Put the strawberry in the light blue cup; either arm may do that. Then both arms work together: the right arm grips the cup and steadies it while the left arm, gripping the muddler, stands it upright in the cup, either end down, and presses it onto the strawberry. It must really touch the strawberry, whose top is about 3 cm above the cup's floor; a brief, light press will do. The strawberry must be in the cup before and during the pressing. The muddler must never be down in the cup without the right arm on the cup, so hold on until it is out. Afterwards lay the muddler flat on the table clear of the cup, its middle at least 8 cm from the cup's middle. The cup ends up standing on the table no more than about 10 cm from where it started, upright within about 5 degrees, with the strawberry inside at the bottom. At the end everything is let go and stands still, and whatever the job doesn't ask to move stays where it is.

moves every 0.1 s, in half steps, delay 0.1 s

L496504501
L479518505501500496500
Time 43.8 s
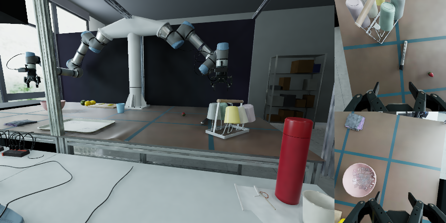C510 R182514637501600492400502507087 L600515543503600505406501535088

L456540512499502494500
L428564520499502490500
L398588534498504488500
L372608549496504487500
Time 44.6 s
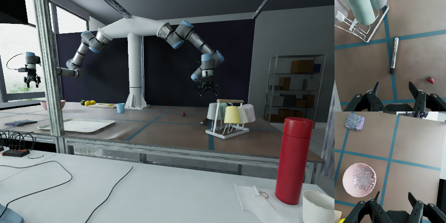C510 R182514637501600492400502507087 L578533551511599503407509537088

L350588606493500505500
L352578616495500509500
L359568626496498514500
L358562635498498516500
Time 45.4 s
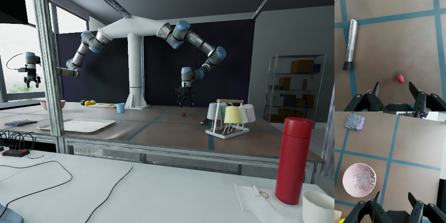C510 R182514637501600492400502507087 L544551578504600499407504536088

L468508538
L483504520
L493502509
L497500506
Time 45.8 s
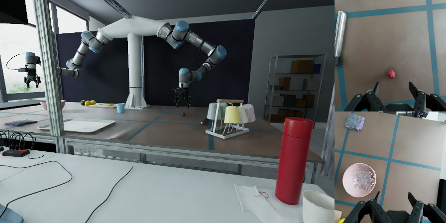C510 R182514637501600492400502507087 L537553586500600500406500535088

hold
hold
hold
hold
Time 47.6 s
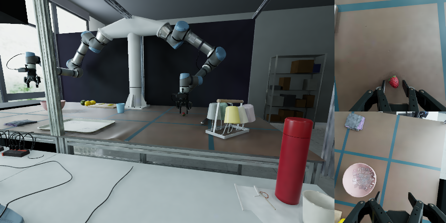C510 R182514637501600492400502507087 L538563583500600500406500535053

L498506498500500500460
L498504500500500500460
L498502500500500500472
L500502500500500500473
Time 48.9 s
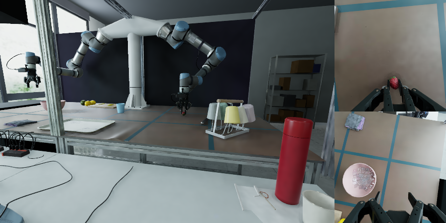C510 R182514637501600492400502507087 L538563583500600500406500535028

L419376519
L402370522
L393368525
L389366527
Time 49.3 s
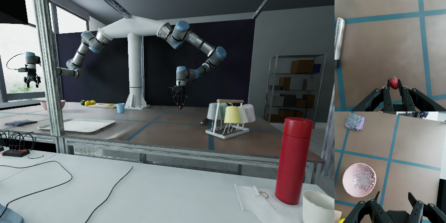C510 R182514637501600492400502507087 L530548585500600500406500535028

L385364526
L385364526
L385364526
L385364526
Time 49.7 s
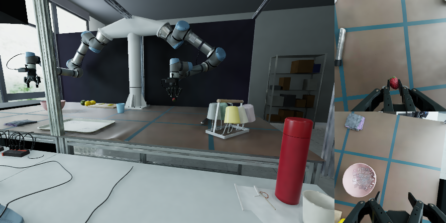C510 R182514637501600492400502507087 L516532588500600500406500535028

L385364528
L387364528
L414396522
L443428516
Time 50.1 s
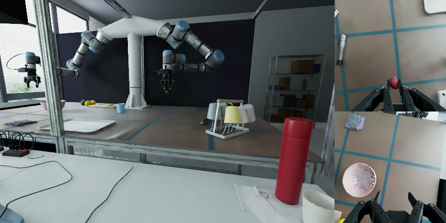C510 R182514637501600492400502507087 L502516591500600500406500535028

L468458510
L485478506
L493488503
L496492501
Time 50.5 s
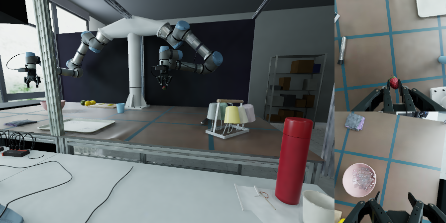C510 R182514637501600492400502507087 L497510592500600500406500535028

L498496500
hold
hold
hold
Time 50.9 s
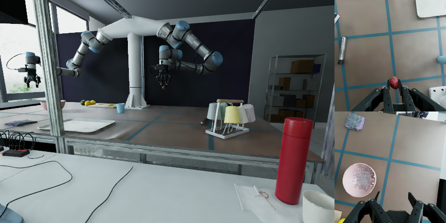C510 R182514637501600492400502507087 L496509593500600500406500535028

hold
L494506497
L471522492
L434544485
L388570480
L337592479498500498490
L288610488
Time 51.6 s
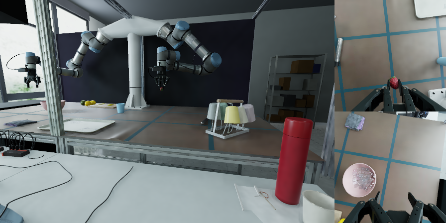C510 R182514637501600492400502507087 L492512591500600500406500535028

L241618506
L288592510
L261588531
L240578554
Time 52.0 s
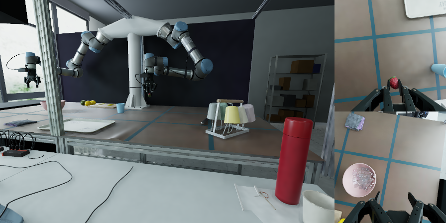C510 R182514637501600492400502507087 L463526590501600500406501535028

L291560549
L266554572
L255542593
L305530577
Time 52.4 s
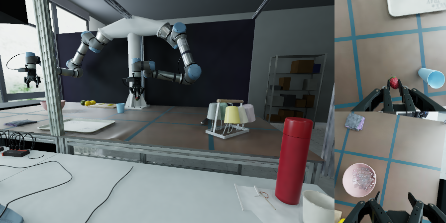C510 R182514637501600492400502507087 L436534596501600500406501535028

L295522592
L307512596
L321506596502500502490
L355502583
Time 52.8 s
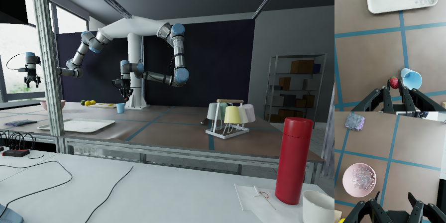C510 R182514637501600492400502507087 L411537606501600500406501535028

L401500559
L440500536
L469500520
L486500510
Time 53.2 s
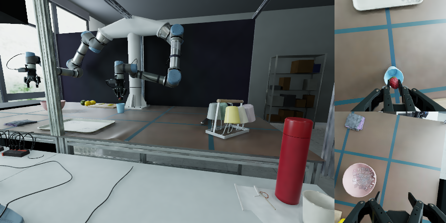C510 R182514637501600492400502507087 L397537614500600500406500535028

L493502505
L497502504
hold
hold
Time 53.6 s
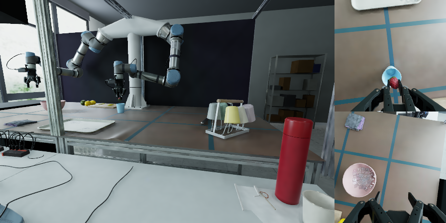C510 R182514637501600492400502507087 L395537615500600500406499535028

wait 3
L502512500
L506524501
L508534501
L510544501
L510548501
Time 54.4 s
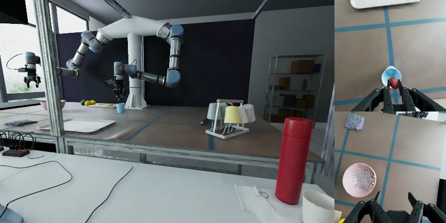C510 R182514637501600492400502507087 L395539615500600500406500535028

L508538501
L506540501
L506540501
L504544501
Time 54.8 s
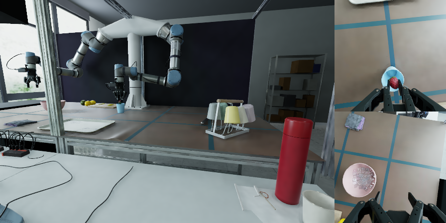C510 R182514637501600492400502507087 L396544615500600500406500535028

L504548499
L502550498
L502544498
L502540498
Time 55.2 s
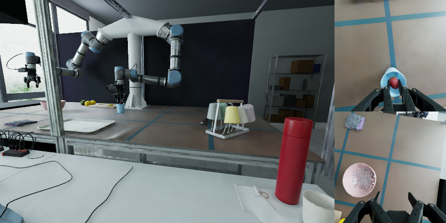C510 R182514637501600492400502507087 L396549615500600500406500535028

L502536500
L502526500
L502518500
L502512500500500500514
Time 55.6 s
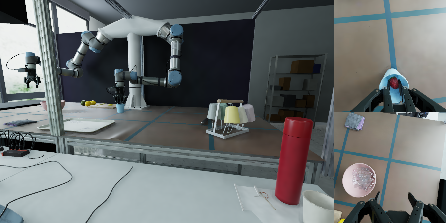C510 R182514637501600492400502507087 L396553615500600500406500535028

L502506498500500500508
L502504498500500500508
L502500498500500500508
L502450500500500500508
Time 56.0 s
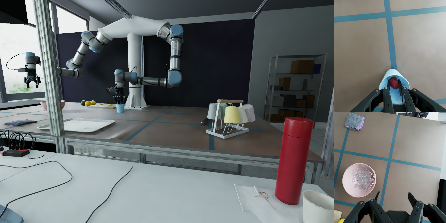C510 R182514637501600492400502507087 L397554615500600500406500535034

L502400500
L524370487500500500527
L546356474500500500527
L544386476500500500527
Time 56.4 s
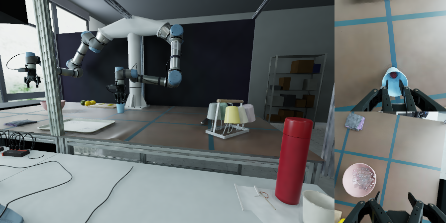C510 R182514637501600492400502507087 L398546615500600500406500535036

L537424481500500500527
L524456487500500500518
L511476493
L505486497
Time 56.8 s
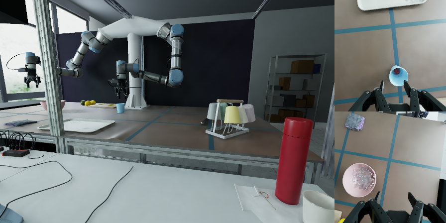C510 R182514637501600492400502507087 L402536613500600500406500535063

L502490498
L500494498
hold
hold
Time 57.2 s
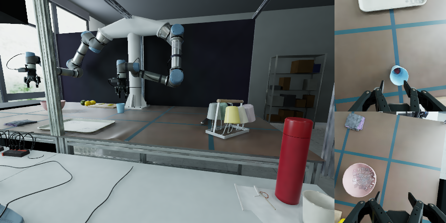C510 R182514637501600492400502507087 L403534612500600500406500535063

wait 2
L505506491
L525518463499502496500
L558538419499506490500
L602558367500510484500
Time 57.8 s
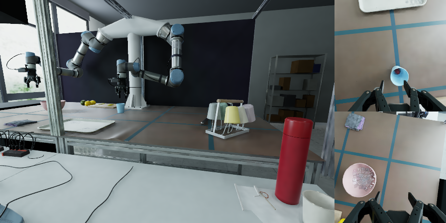C510 R182514637501600492400502507087 L404535611500600500407500535063

L652576313501514480500
L632564341501512482500
L675570309503512480500
L635550358502508484500
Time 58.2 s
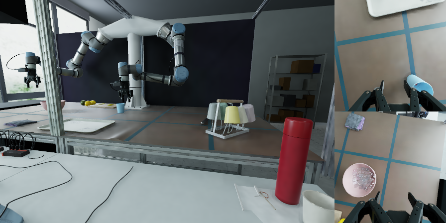C510 R182514637501600492400502507087 L417542593507600500409507540063

L689558321506510483500
L649542363506506487500
L713548324508508485500
L669536364508506489500
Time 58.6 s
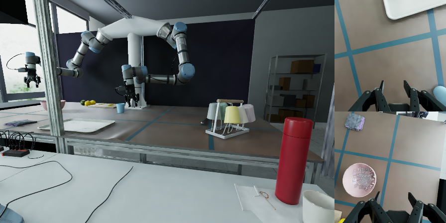C510 R182514637501600492400502507087 L437548573514599501411512544063

L738538330512508488500
L688528371509506491500
L758528345514506490500
L704520383511504493500
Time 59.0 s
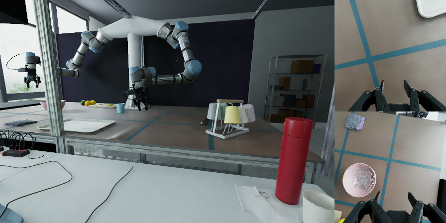C510 R182514637501600492400502507087 L461553555519598504413515547063

L771518367515504494500
L712512401511502495500
L776508394514502498500
L715504423512500500500
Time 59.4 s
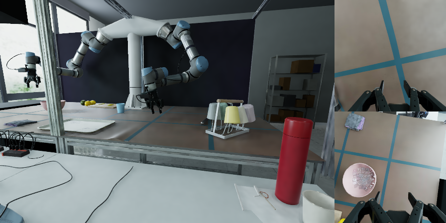C510 R182514637501600492400502507087 L489555540522597509414515549063

L770500421514500502500
L708500445512500504500
L756496449513500506500
L782494461513498510500
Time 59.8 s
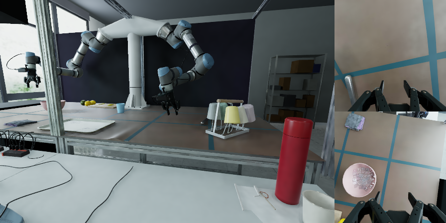C510 R182514637501600492400502507087 L514555531522597514414512550063

L732494474511498508500
L742494486510498512500
L727494498510498512500
L707494505509498511500
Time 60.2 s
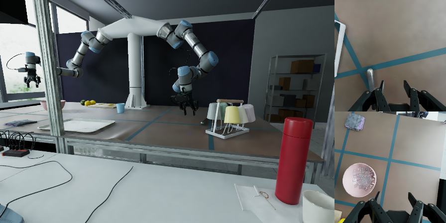C510 R182514637501600492400502507087 L547554526518597519414506550063

L666494509507498511500
L614496510505500507500
L568498508
L536500505
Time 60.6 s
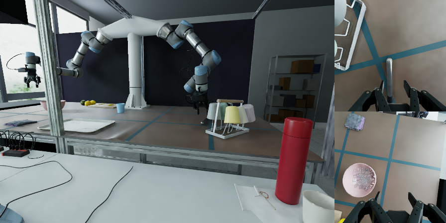C510 R182514637501600492400502507087 L568553526514597522413501550063

L518502503
L510502503
L506502503
hold
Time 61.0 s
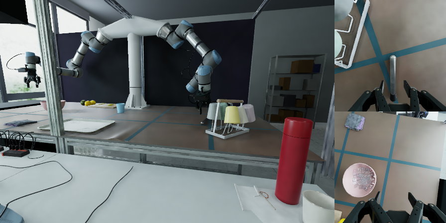C510 R182514637501600492400502507087 L571553527513596523413500550063

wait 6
R505502491500496502500
R521510467499488504500
R549524428497474510500
R589542381494458515500
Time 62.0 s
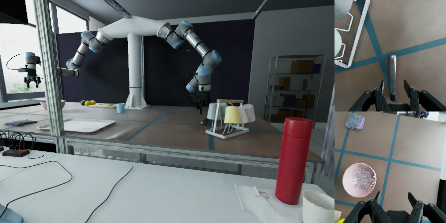C510 R183514635500600492400501506087 L571553527513596523413500550063

R640562336489440519500
R702584300485424520500
R675570335486438514500
R735586325480428511500
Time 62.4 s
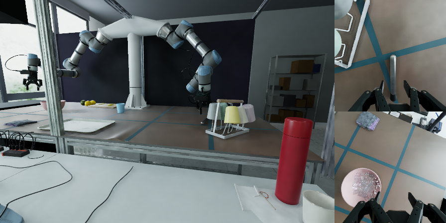C510 R197521618495599488402493484087 L571553527513596523413500550063

R683564374485448506500
R756582362480434501500
R704564400484450500500
R792582392477436493500
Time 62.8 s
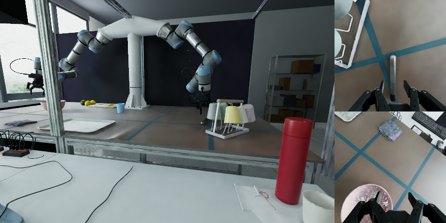C510 R222530600496598480409488459087 L571553527513596523413500550063

R733564422481452493500
R827578427474438484500
R759560452480452485500
R698544469486464488500
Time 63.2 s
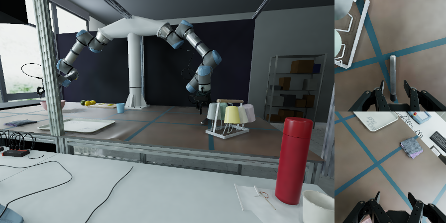C510 R253538589505596472421486440087 L571553527513596523413500550063

R775552486481456479500
R717538494484466482500
R827546518478452469500
R762534521484462473500
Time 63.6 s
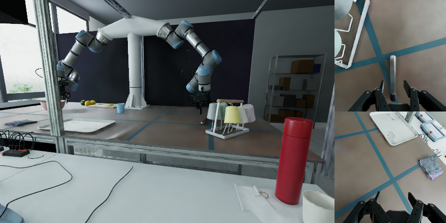C510 R282544586517593466432486428087 L571553527513596523413500550063

R701524520487472478500
R765522552484464467500
R708516544488474474500
R793510584486464460500
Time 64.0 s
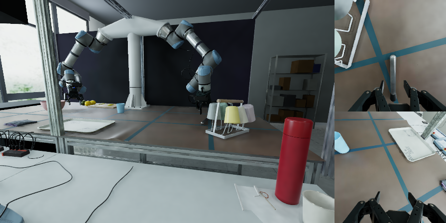C510 R312548589532588464442488420087 L571553527513596523413500550063

R732506571488472468500
R784496607488466458500
R714492587493476467500
R745482613494474459500
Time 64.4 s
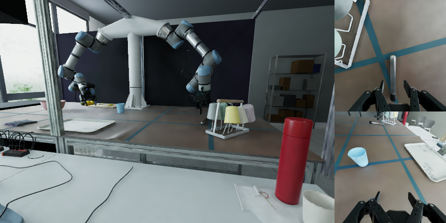C510 R343549598549580465451492413087 L571553527513596523413500550063

R745472627494474455500
R693476606497480463500
R675472604497482465500
R630476583498486473500
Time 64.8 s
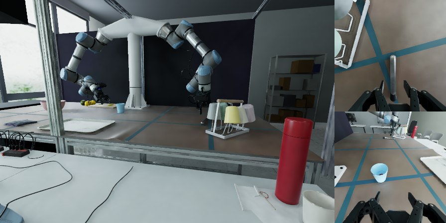C510 R371547611565569469460497409087 L571553527513596523413500550063

R589482557499490482500
R555488536500494488500
R529494520501498494500
R515496510
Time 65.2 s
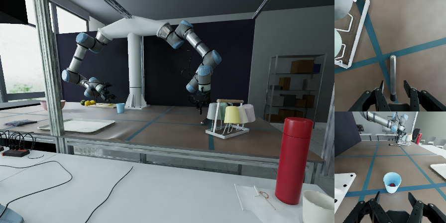C510 R383544619572563472464499407087 L571553527513596523413500550063

R507498505
R504498503
hold
hold
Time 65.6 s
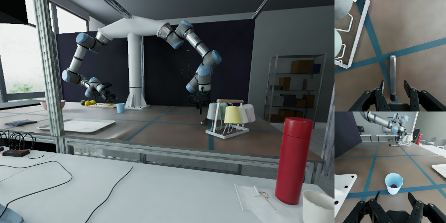C510 R384544620573563472464500407087 L571553527513596523413500550063

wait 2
R509508495 L500506500500500500493
R516516490 L502514502500500500493
R524522487 L501520504500500500493
R528530486 L501524504
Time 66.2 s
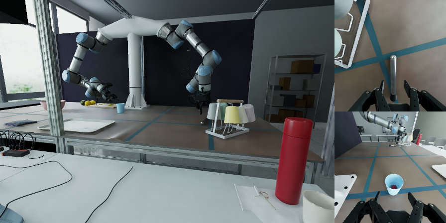C510 R385545620573563472464500407087 L571554527513596523413500550061

R533530484 L501526506
R533530484 L501526506
R526526488 L501522506
R524524489 L501522506
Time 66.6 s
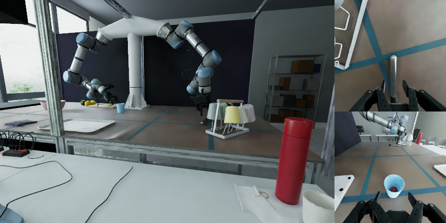C510 R389548618573563472464500407087 L571556527513596523413500550056

R521522491 L501520506
R521522491 L501520506
R520520491 L501518504
R520520491 L501518504
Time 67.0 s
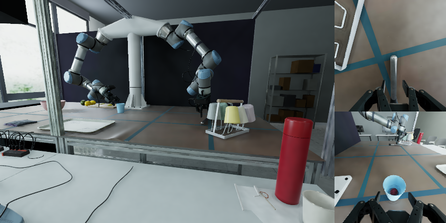C510 R392550617573563472464500407087 L572559528513596523413500550056

R517518492 L501516504
R515518492 L499516504
R515516494 L499514504
R513514494 L499512504
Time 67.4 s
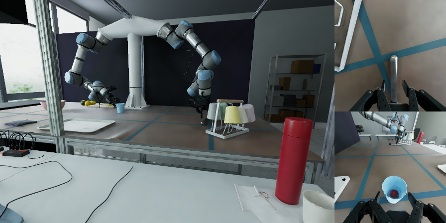C510 R394552616573563472464500407087 L572560528513596523413500550056

R511512493 L499512504
R511512495 L499510504
R509512495 L500510502
R509510495 L500508502
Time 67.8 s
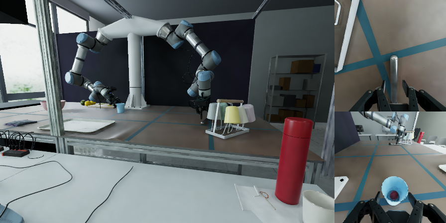C510 R396554615573563472464500407087 L572562529513596523413500550056

R507510497 L500508502
R507508497 L500508502
R507508497 L500506502
R504506499 L498506502
